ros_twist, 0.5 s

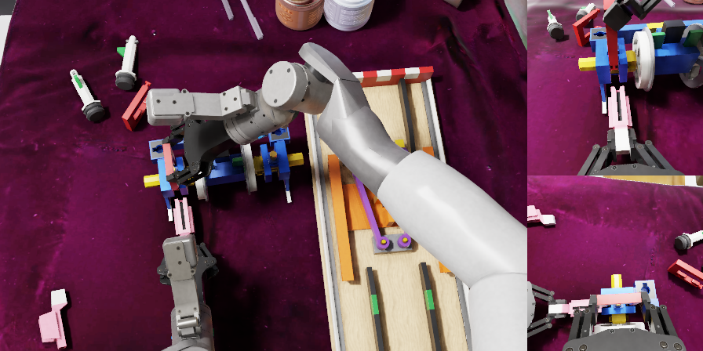R 466 166 142, -14 70 -70, 98 20 0, 50. L 364 149 38, 84 18 -51, 21 -98 0, 14. Camera 126 13 1113, 32 2 -95, 6 -100 0

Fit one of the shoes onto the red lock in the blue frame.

right_twist: {linear: {x: 0.000, y: -0.001, z: -0.026}, angular: {x: 0.00, y: 0.00, z: 0.00}}
right_gripper: {position: 0.008}
left_twist: {linear: {x: 0.000, y: 0.000, z: 0.000}, angular: {x: 0.00, y: 0.00, z: 0.00}}
left_gripper: {position: 0.000}
